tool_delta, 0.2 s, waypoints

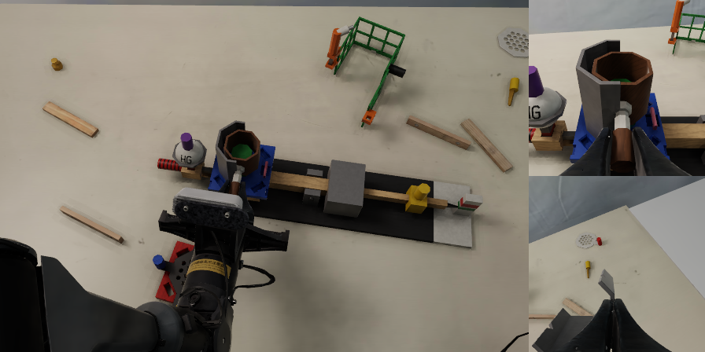R 438 348 236, 31 58 75, 88 11 -45, 2. L -34 598 273, 15 33 93, 99 0 -16, 15. Camera 705, 1 90 44, 100 -1 0

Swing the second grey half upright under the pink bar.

R492443541527493489498 L500500500500500500485
